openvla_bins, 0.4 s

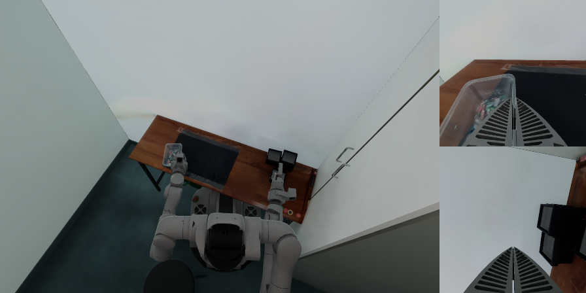R 349 107 1310, 26 -74 61, 6 65 76, 0. L -260 49 1534, -8 -49 87, 98 11 15, 2. Camera 1397, -1 -52 -85

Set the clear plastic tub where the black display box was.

128 128 128 128 128 128 0 147 136 123 128 136 141 0
